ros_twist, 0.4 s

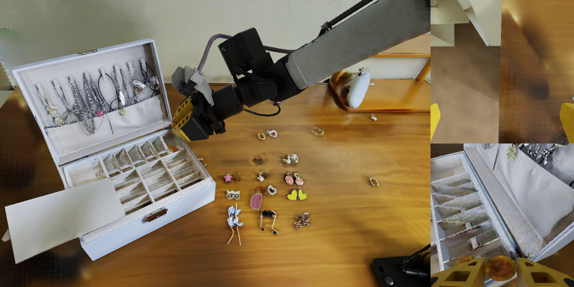R 300 4 77, -2 87 -49, 100 2 -1, 23. L 270 445 304, 46 -1 -89, 0 -100 1, 94. Camera -119 -15 453, 69 -10 -71, -9 -99 4

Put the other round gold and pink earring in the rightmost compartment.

right_twist: {linear: {x: -0.003, y: 0.001, z: 0.000}, angular: {x: 0.00, y: -0.01, z: -0.01}}
right_gripper: {position: 0.000}
left_twist: {linear: {x: 0.000, y: 0.000, z: 0.000}, angular: {x: 0.00, y: 0.00, z: 0.00}}
left_gripper: {position: 0.094}
